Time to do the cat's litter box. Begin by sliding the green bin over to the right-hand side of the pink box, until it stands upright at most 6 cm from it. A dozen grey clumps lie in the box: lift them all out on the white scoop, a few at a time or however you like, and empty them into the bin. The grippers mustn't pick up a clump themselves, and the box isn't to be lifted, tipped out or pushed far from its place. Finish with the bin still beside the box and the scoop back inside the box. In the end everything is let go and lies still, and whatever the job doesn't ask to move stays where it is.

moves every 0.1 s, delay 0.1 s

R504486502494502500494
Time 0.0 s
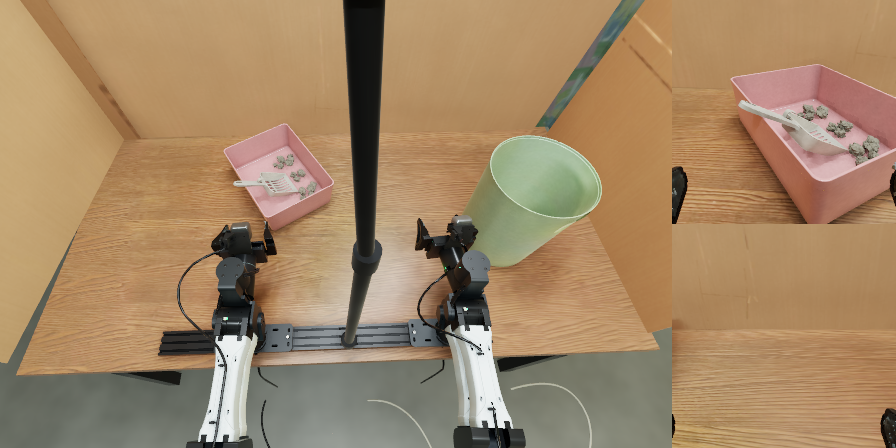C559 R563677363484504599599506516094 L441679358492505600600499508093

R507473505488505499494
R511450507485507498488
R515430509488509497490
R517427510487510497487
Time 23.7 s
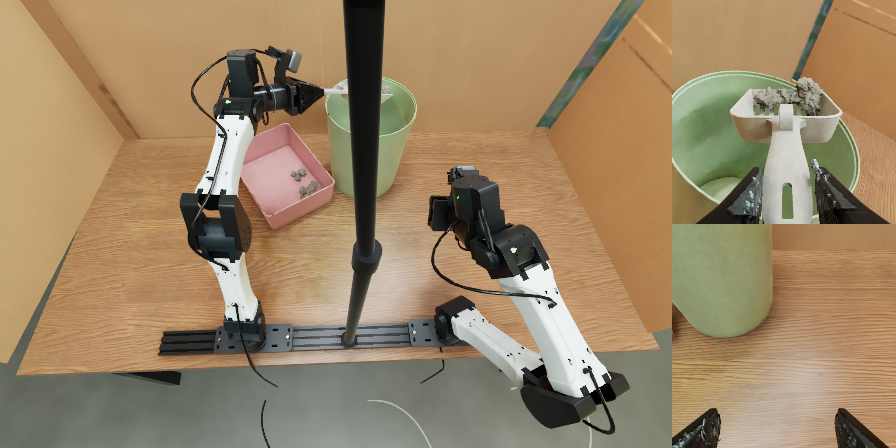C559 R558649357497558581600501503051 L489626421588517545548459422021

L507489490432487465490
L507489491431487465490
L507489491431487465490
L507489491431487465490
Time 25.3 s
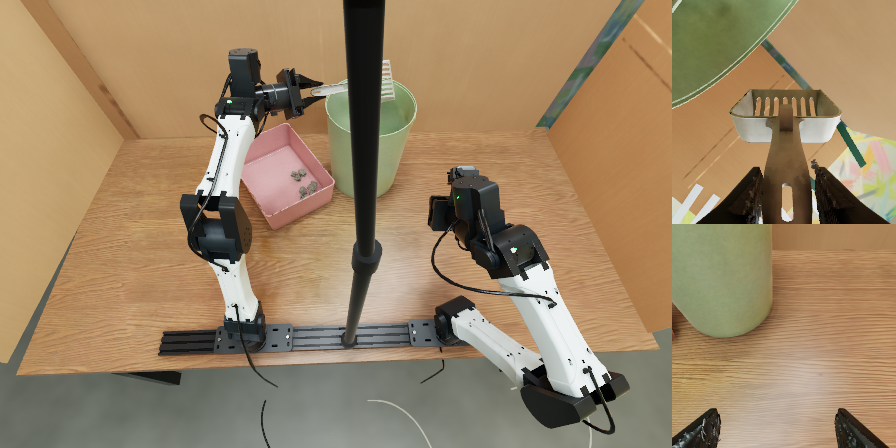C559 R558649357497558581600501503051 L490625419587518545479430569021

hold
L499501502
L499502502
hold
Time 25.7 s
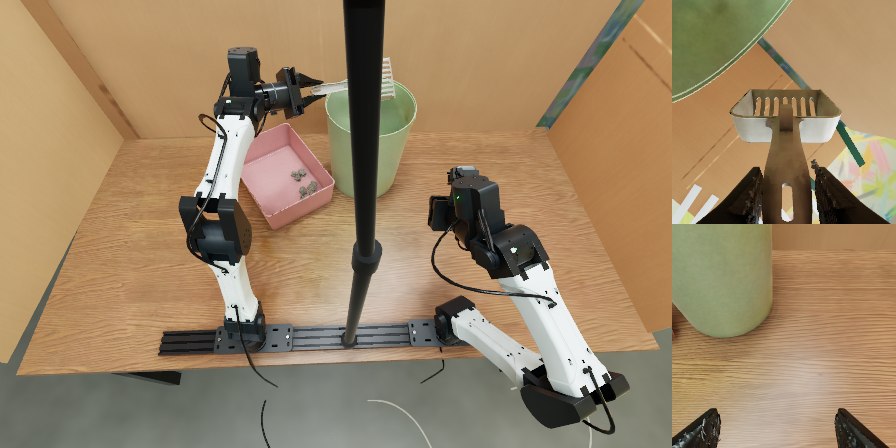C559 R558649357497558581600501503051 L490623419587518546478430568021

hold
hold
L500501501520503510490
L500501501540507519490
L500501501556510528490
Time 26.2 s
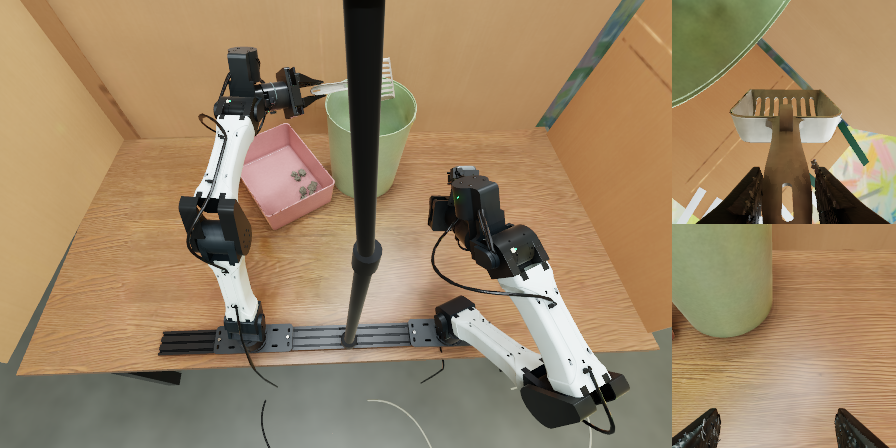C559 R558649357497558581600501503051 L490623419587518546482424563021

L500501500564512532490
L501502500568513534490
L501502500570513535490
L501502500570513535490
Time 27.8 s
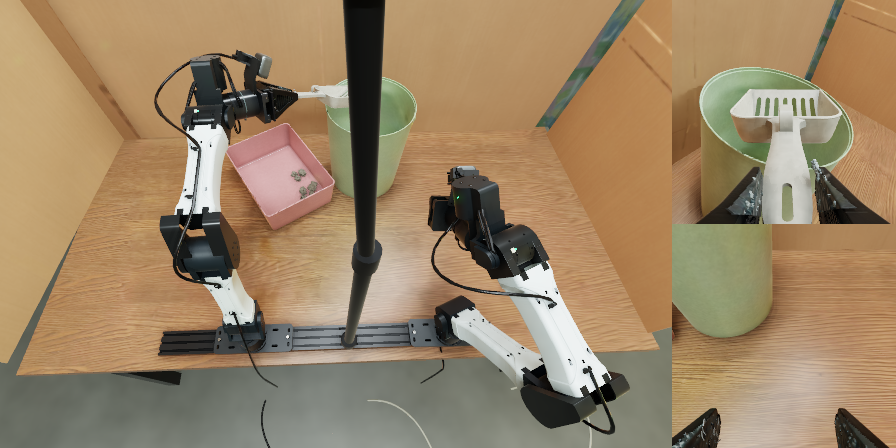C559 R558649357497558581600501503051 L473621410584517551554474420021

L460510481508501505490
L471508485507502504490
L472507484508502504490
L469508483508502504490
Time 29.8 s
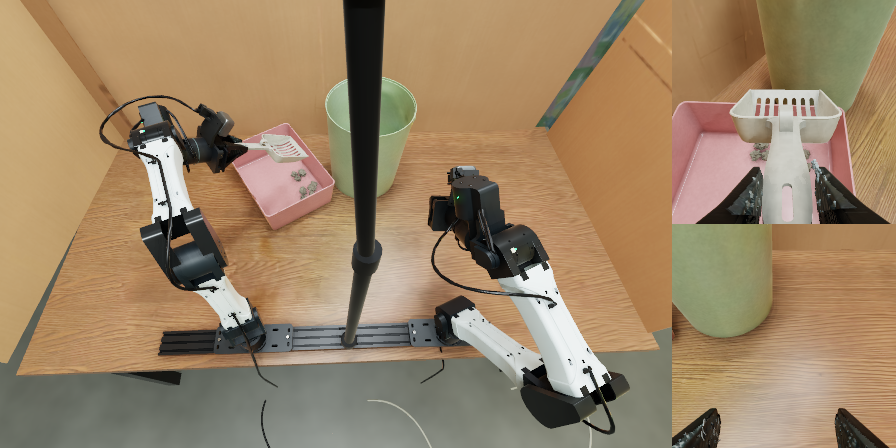C559 R558649357497558581600501503051 L440649396571544554559504420021

L491551495491502506490
L492552493491503506490
L494554490490504506490
L494558488489504506490
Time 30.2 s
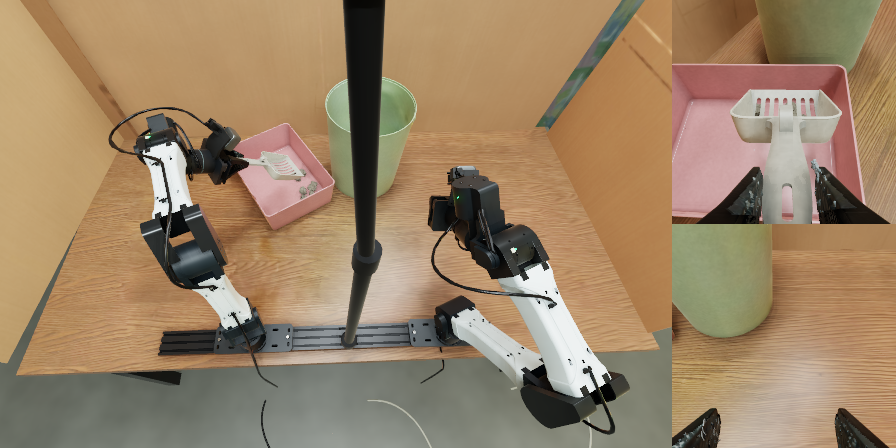C559 R558649357497558581600501503051 L439661394567555550557504418021

L495557490490503504490
L497552493493503502490
L498546495494502500490
L500541495494502498490
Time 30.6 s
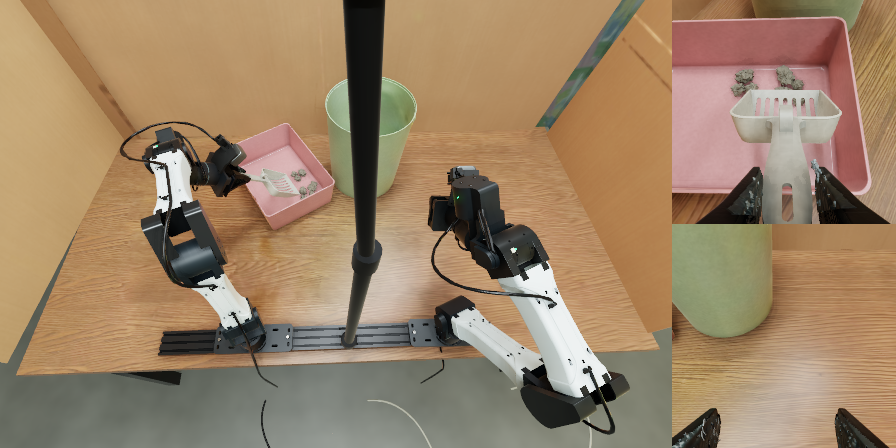C559 R558649357497558581600501503051 L438673392564562545554504416021

L500536496495501497490
L501532496495501496490
L502529496495501496490
L502528496495500496490
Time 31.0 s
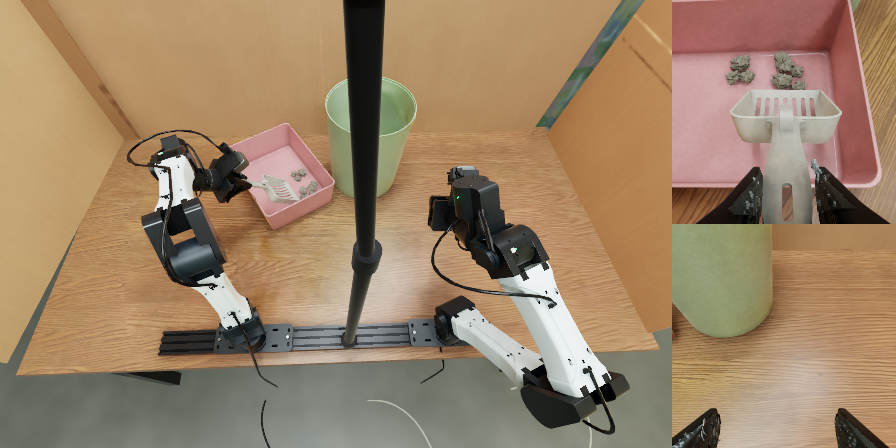C559 R558649357497558581600501503051 L437679392564563544554504416021

L502528496495500496490
L502528495495500495490
L502526495495500495490
L502523495495500495490
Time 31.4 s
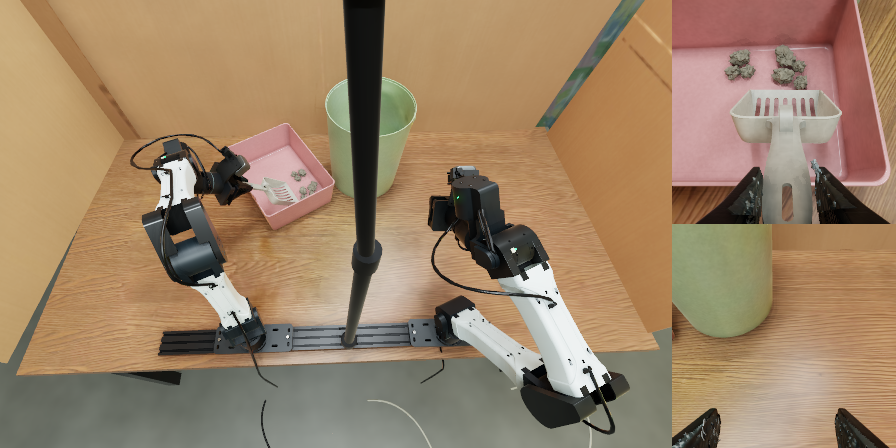C559 R558649357497558581600501503051 L437682392563564544554505416021

L502520495495500495490
L502519495495500495490
L502519495495501495490
L502519495495500495490
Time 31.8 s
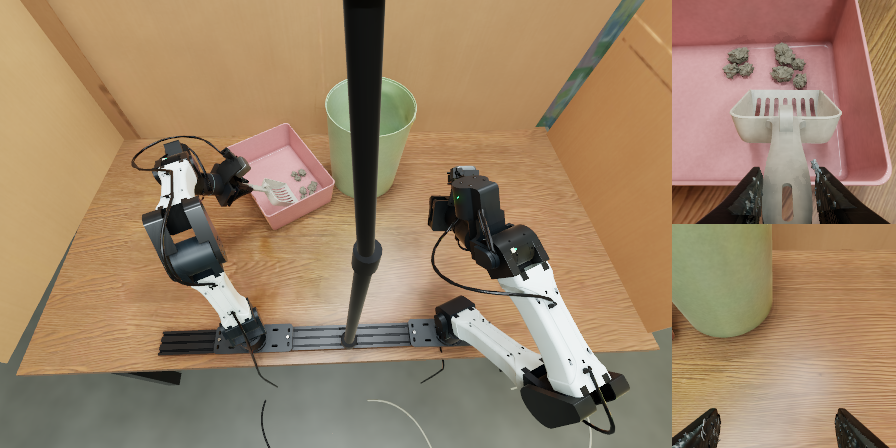C559 R558649357497558581600501503051 L437683391563564544554505416021

L502514496496500496490
L501506498499500497490
hold
hold
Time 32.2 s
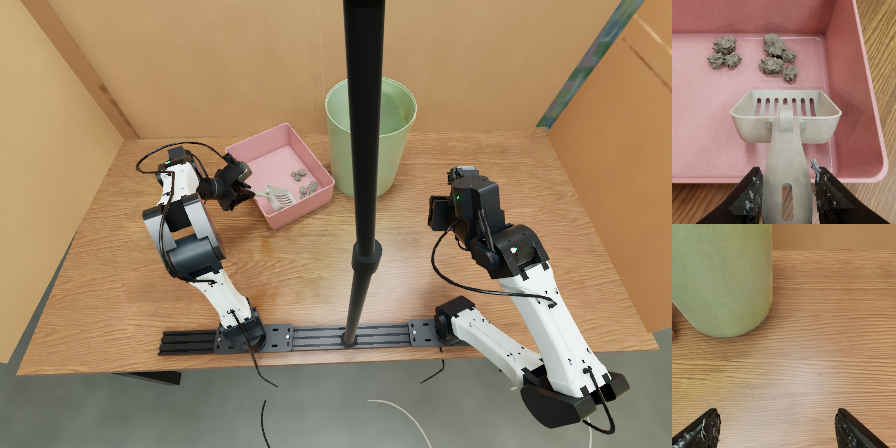C559 R558649357497558581600501503051 L438687390565564541554500416021

hold
hold
hold
hold
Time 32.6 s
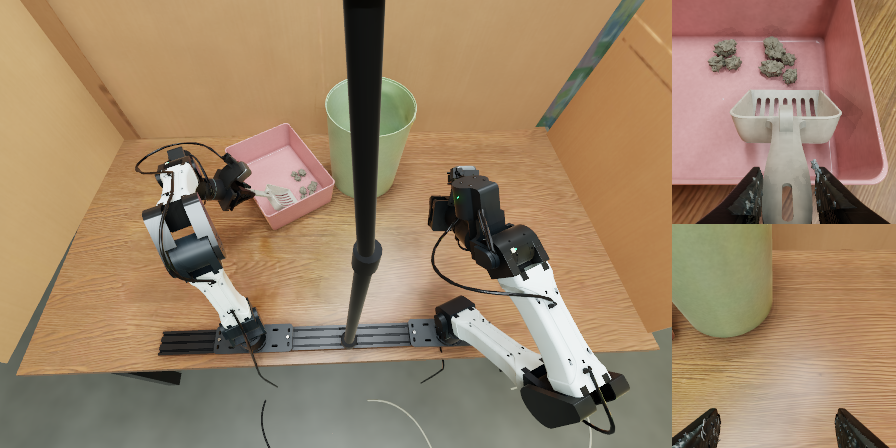C559 R558649357497558581600501503051 L438687390566562542554500416021

L499504501
L498508501
L498510501
L499511501
L500506501
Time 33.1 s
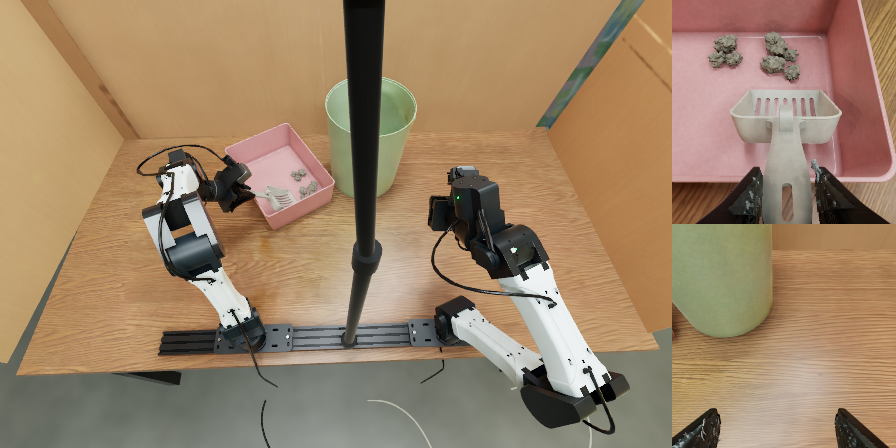C559 R558649357497558581600501503051 L437690391566562542554500416021

L500504500
L508502504
L516500510
L523500513
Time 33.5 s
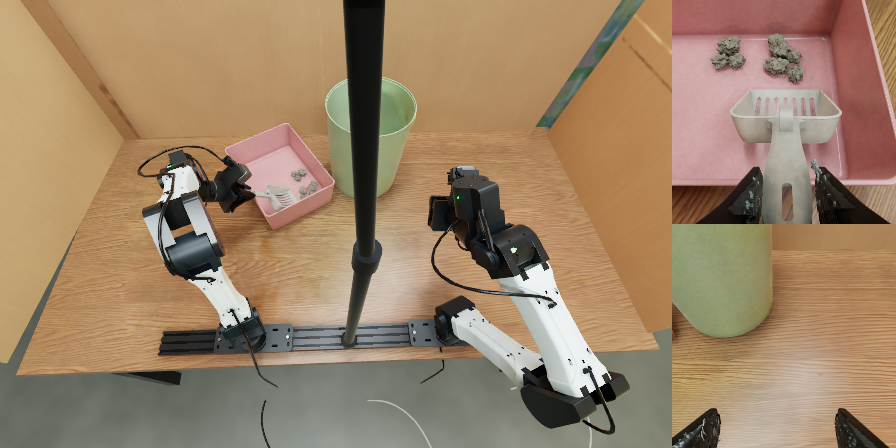C559 R558649357497558581600501503051 L437690392566561543554502416021

L530500514497500500490
L531501514496499500490
L530502513495498500490
L528503513494498500490
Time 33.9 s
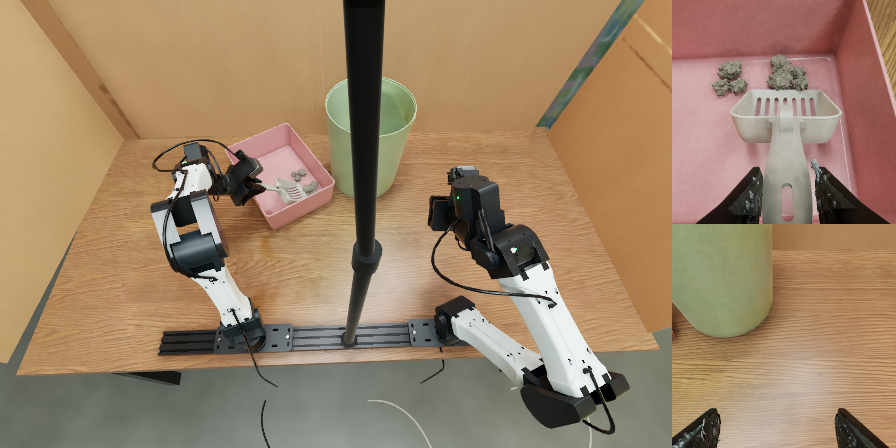C559 R558649357497558581600501503051 L445690398567560544552504415021

L526504512494497500490
L526504513495498500490
L527505513495498500490
L519504509495498501490
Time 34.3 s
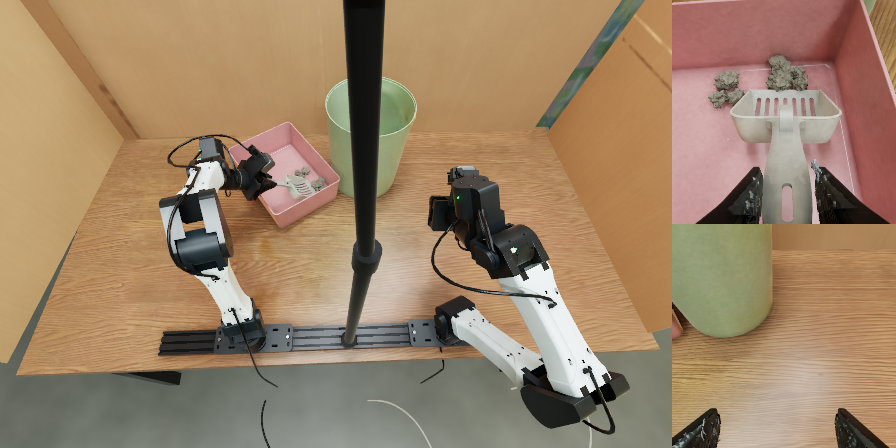C559 R558649357497558581600501503051 L453690403567560543553503415021

L512504505496498501490
L504504501498499498490
L500505498501500495490
L493507493505500489490
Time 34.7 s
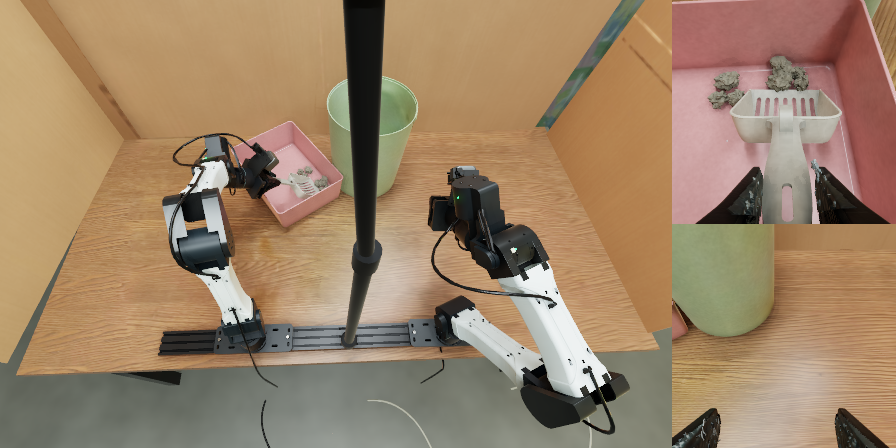C559 R558649357497558581600501503051 L454690403567559544554502416021

L489506488508501483490
L486501486510502479490
L486494487511503478490
L488483489512504476490
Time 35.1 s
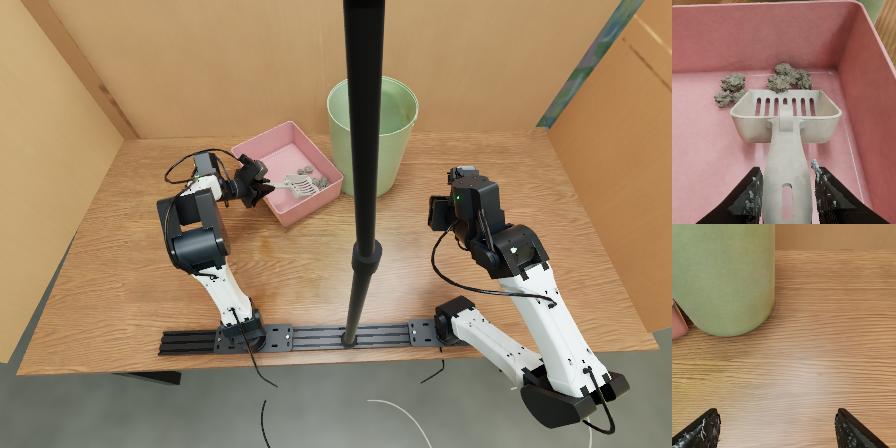C559 R558649357497558581600501503051 L449694401574545550556502417021

L487474492513504476490
L486456499512504477490
L485444503509503478490
L488433509503502484490
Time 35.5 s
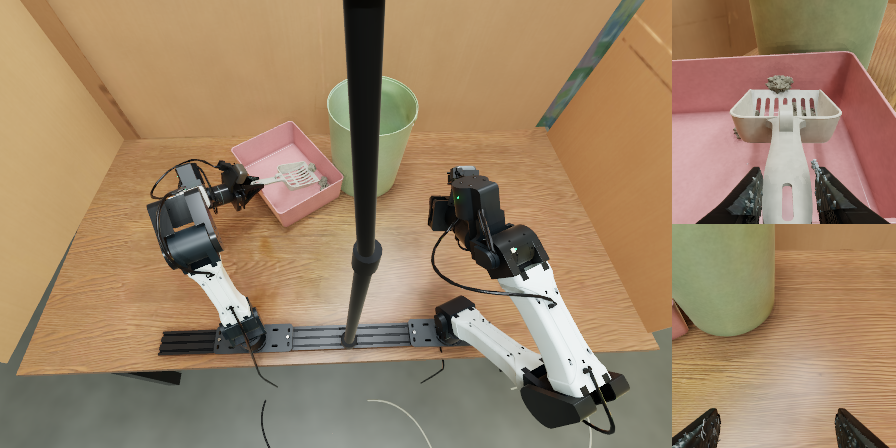C559 R558649357497558581600501503051 L442687400581520555555506417021

L491427513496500489490
L494418515498499496490
L494410515501497500490
L497407508503496502490
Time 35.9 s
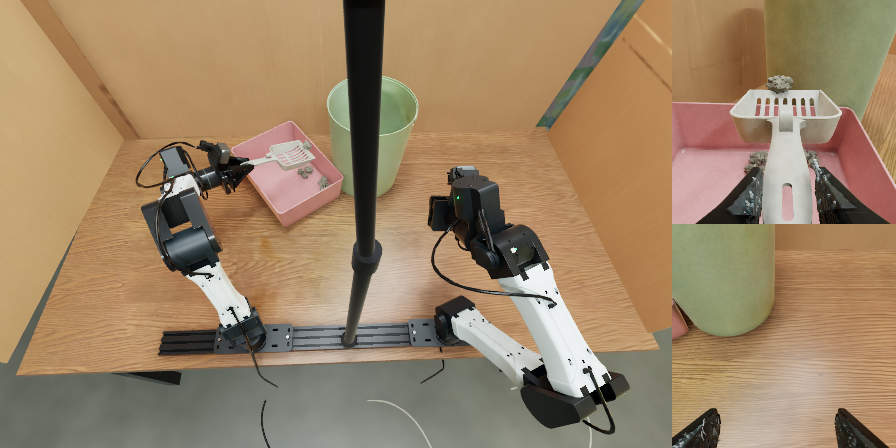C559 R558649357497558581600501503051 L438670405583512555556495417021

L500408504503495503490
L504411498501495504490
L507412494501494504490
L524423497503497505490
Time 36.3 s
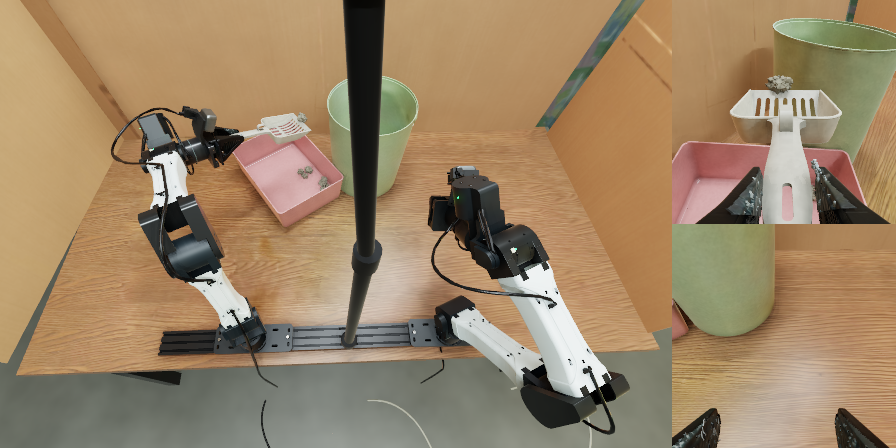C559 R558649357497558581600501503051 L436646407581512557558493419021

L541432500503500505490
L552453504501503503490
L553469507500504502490
L547479508500503501490
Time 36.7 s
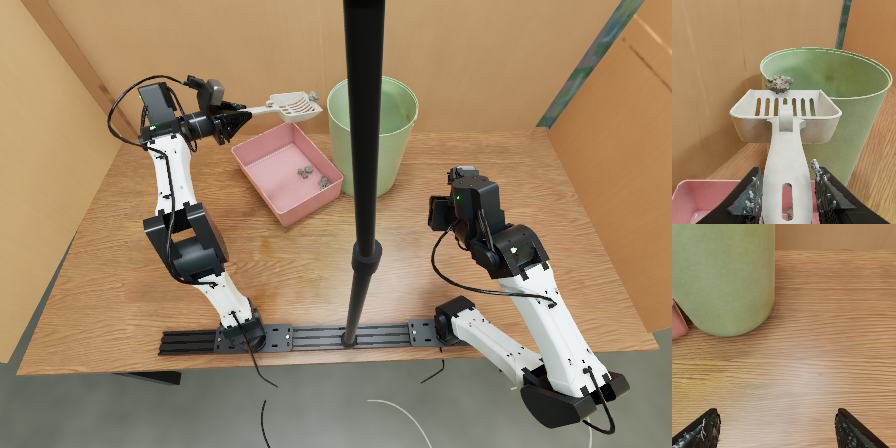C559 R558649357497558581600501503051 L449630409583514553554496416021

L532480506
L532483507500501501490
L535485510500502501490
L544486514501504502490
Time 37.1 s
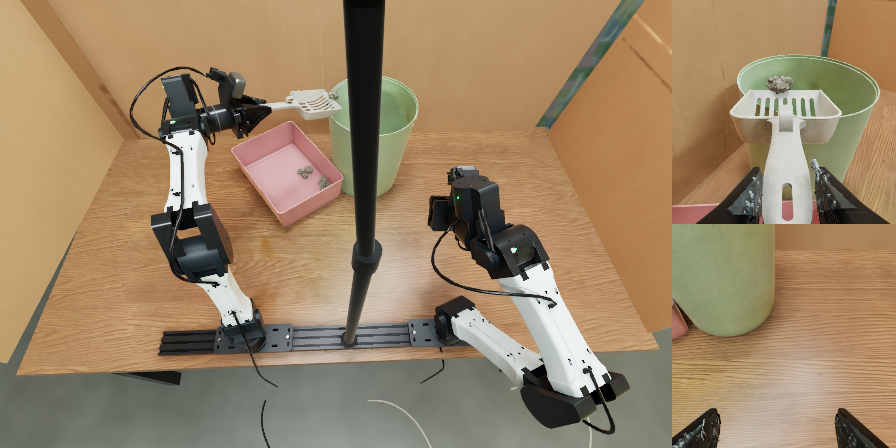C559 R558649357497558581600501503051 L460628411586514549550497413021

L532490512
L531492513500502501490
L533490513501502501490
L538489513502503501490
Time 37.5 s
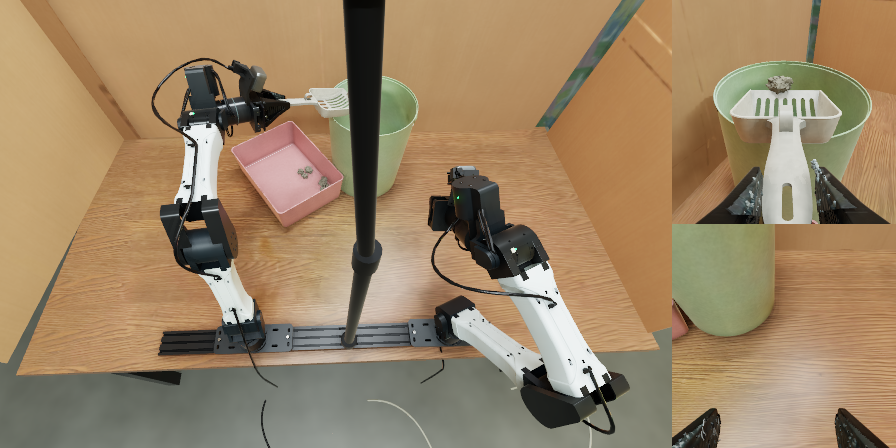C559 R558649357497558581600501503051 L471628415589514543544496410021

L534490511501502501490
L527489510501501501490
L523488509
L521489507501500501490
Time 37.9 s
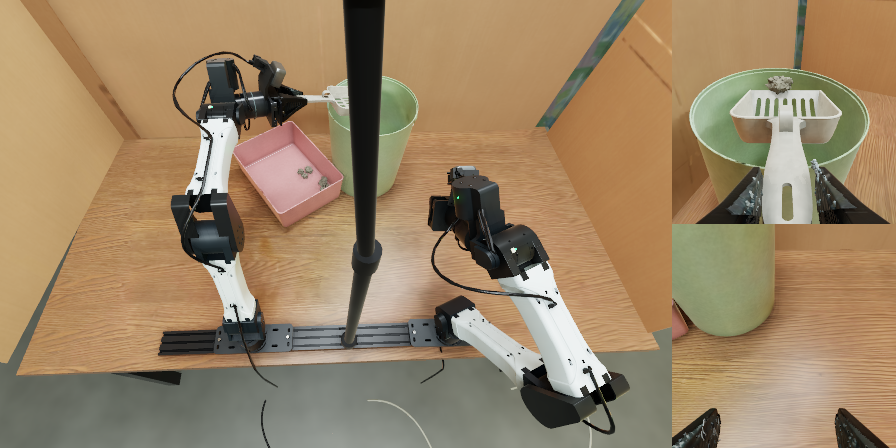C559 R558649357497558581600501503051 L479628418591514539539496408021

L519489506
L516489506501499501490
L514490505501499501490
L514490504
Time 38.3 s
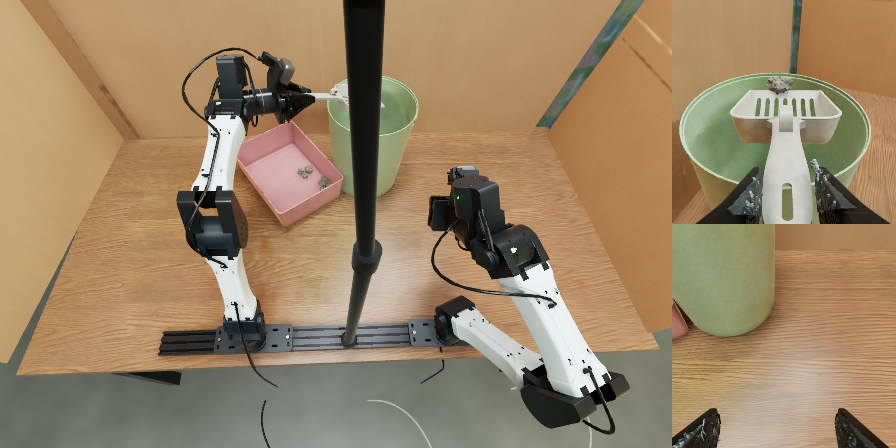C559 R558649357497558581600501503051 L484628419592515537537497407021

L515491504501499500490
L515491504
L512490503480496492490
L509489502459492485490
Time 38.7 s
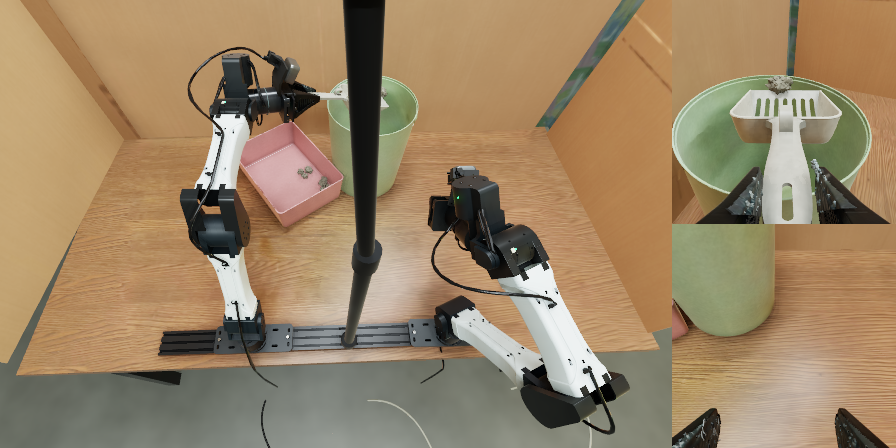C559 R558649357497558581600501503051 L486629420592514535536494407021

L506489502443489478490
L506489501434487475490
L506490501430487473490
L506490501428487472490
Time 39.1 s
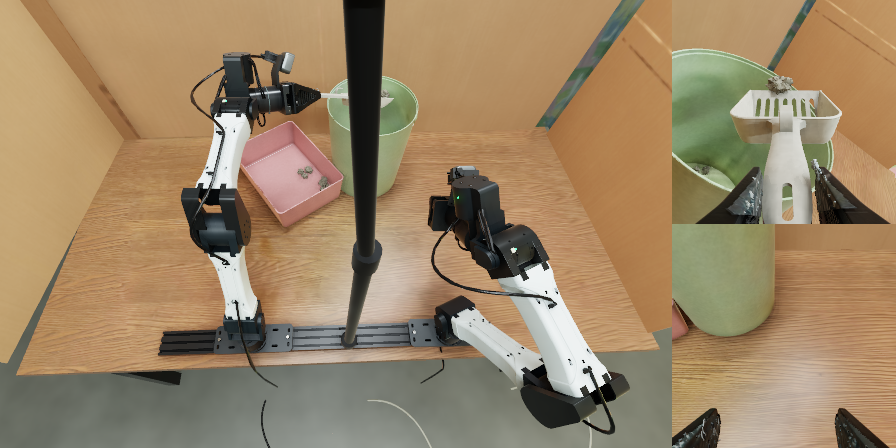C559 R558649357497558581600501503051 L487628421592514536537442427021

L506490501427486472490
L506490501426486472490
L506490501426486472490
L506490501426486472490
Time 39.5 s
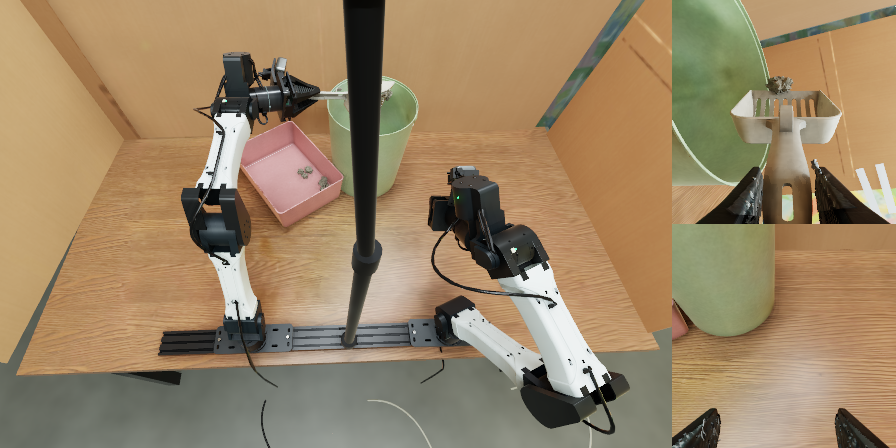C559 R558649357497558581600501503051 L487628421592514537519402490021

L506490501426486472490
L506490501426486472490
L506490501447489480490
L506490501467493488490
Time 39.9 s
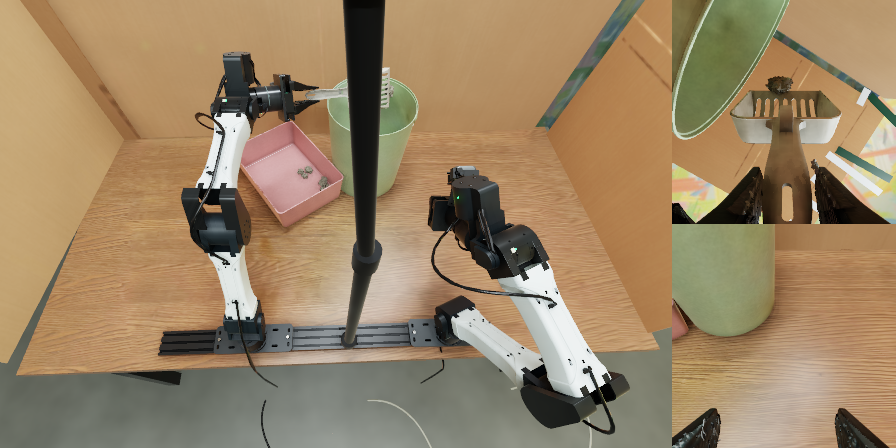C559 R558649357497558581600501503051 L487629421592516537490419557021

L506490501484495494490
L506490502493497497490
L506490501497497499490
L506490501
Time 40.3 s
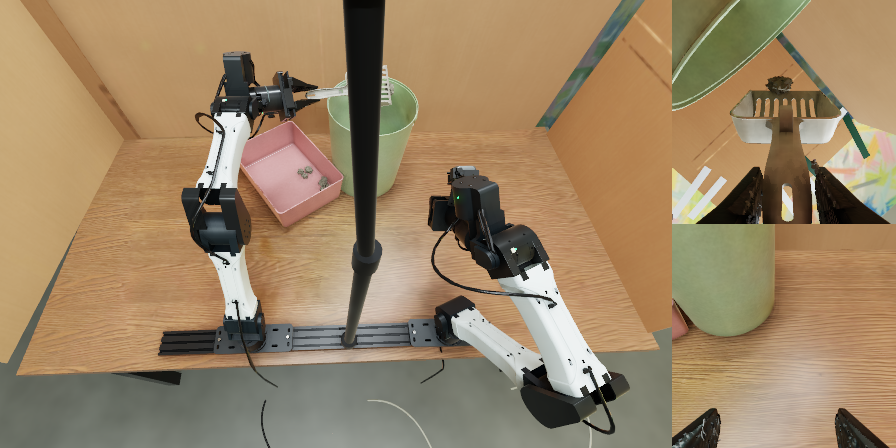C559 R558649357497558581600501503051 L487628421591516537482434573021

L505492501
L503494501
L501497501
L500498500
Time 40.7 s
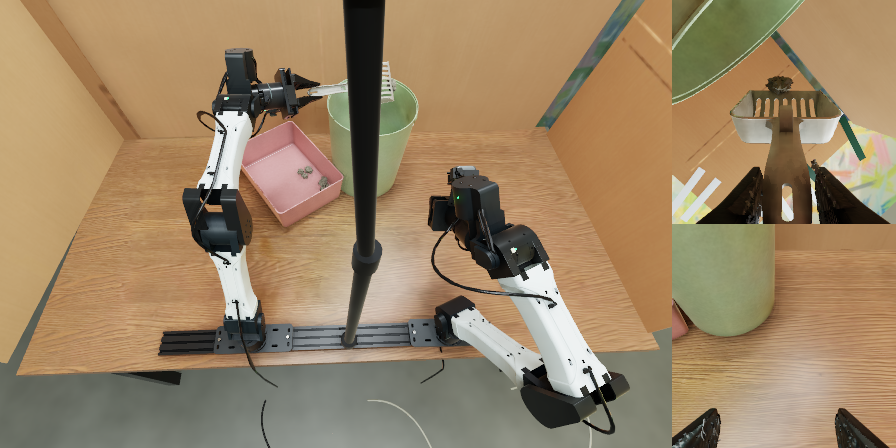C559 R558649357497558581600501503051 L488627421591516539481434573021

hold
hold
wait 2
L500500499521504508490
L500500499542507516490
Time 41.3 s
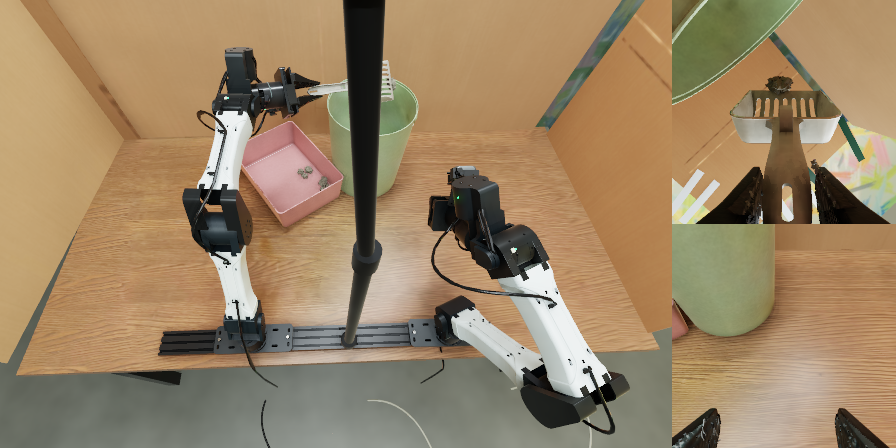C559 R558649357497558581600501503051 L488626422590516539481433571021

L500500499560510523490
L500500499568512527490
L500500499573512529490
L500499499576513529490
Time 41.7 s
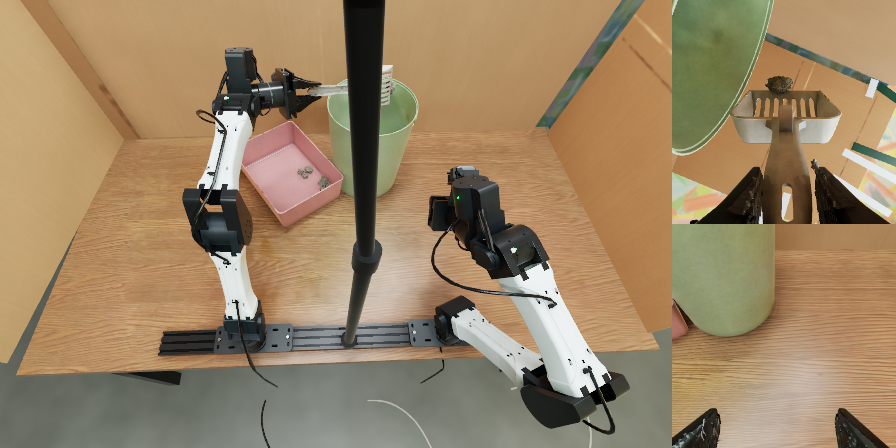C559 R558649357497558581600501503051 L488626422591516539503405530021

L500499499577513530490
L500499499578513530490
L500499499578513530490
L500499498578513530490
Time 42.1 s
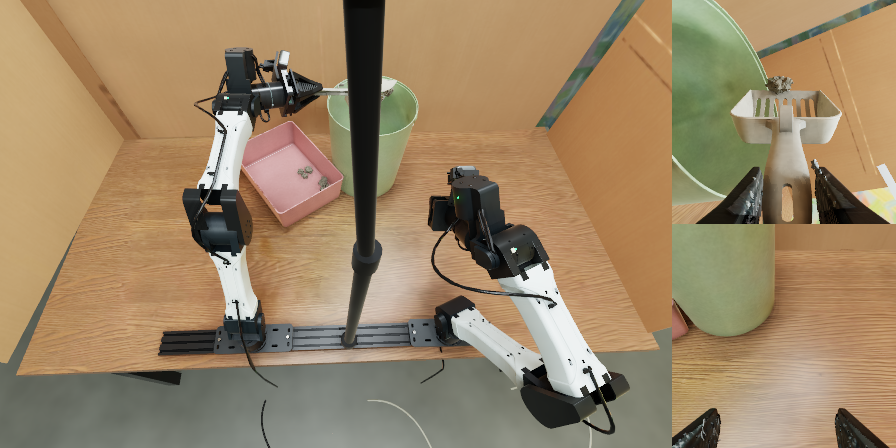C559 R558649357497558581600501503051 L488626422591515539531414460021

L501500498577513530490
L501500498577513530490
L485500498556507523490
L470500498535502515490
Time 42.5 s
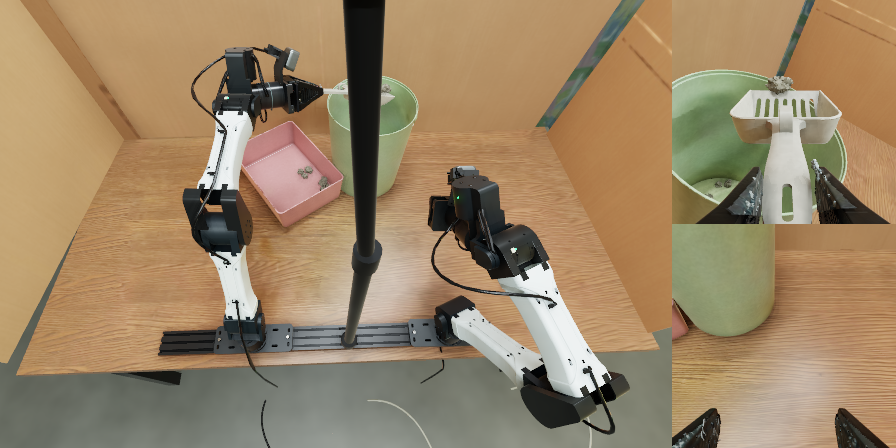C559 R558649357497558581600501503051 L488626421592515537540472413021

L469500498519499508490
L459497497511496504490
L456495494507495502490
L452491491505495501490
